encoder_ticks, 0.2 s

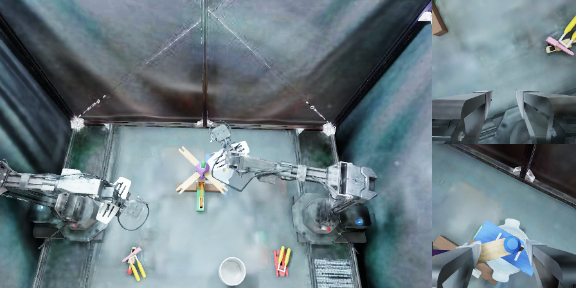R joints -13 -1 11 -31 57 59, 193 -65 223, 50 29 -82, 50 -87 0, 46. L joints -3 -35 40 1 76 19, -1 272 192, 0 -14 -99, -92 39 -5, 29. Camera -253 -18 1228, 43 -3 -90, 1 -100 3
1895,2038,2170,1696,2691,2721,46,2017,1649,2499,2065,2918,2263,29

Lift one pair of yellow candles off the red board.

1895,2038,2170,1696,2691,2721,47,2017,1649,2499,2065,2918,2263,29
